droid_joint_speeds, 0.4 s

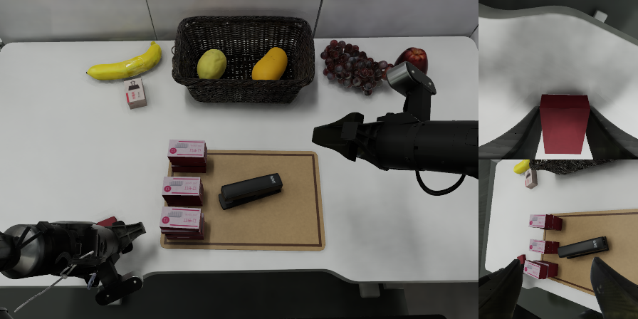R joints 15 67 -45 48 44 -11, 263 -131 244, 42 64 -64, 13 -74 -66, 60. L joints -37 87 -16 56 21 69, 174 237 14, 25 12 -96, -42 91 0, 36. Camera 2 -2 699, 45 1 -89, 1 -100 -1

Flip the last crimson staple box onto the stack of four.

[0.17, 0.52, -0.52, 0.70, 0.33, 0.63, 0.39, -0.01, -0.20, -0.04, -0.41, 0.14, 0.41, 0.76]
